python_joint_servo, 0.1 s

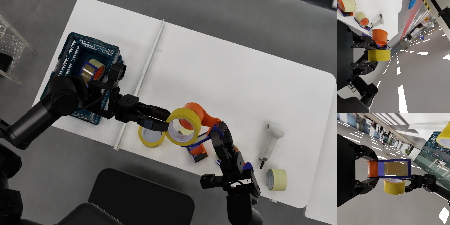R joints 18 -18 -12 -105 105 -27 -52, 410 -195 333, 66 62 42, -63 15 76, 60. L joints -27 38 -32 -102 86 48 -42, 374 -43 381, -6 -99 13, -61 14 78, 45. Camera 235 -78 1293, 18 4 -98, 30 -96 1
right.servo_j([0.320, -0.313, -0.204, -1.834, 1.838, -0.475, -0.916])
right.gripper.move(0.060)
left.servo_j([-0.468, 0.662, -0.564, -1.776, 1.502, 0.829, -0.725])
left.gripper.move(0.045)

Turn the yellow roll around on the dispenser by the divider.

right.servo_j([0.322, -0.313, -0.204, -1.832, 1.837, -0.473, -0.917])
right.gripper.move(0.019)
left.servo_j([-0.472, 0.657, -0.567, -1.765, 1.498, 0.830, -0.735])
left.gripper.move(0.000)
